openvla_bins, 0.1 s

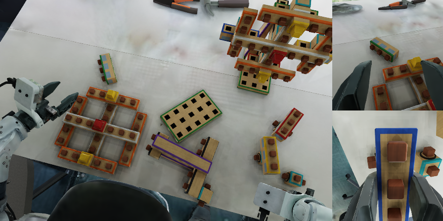R 293 221 587, 18 19 97, 34 -93 12, 31. L -250 -51 608, 51 -63 59, 85 48 -21, 56. Camera 687, 0 -38 -92

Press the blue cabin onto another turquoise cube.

129 128 129 122 116 133 0 128 128 128 128 128 128 172
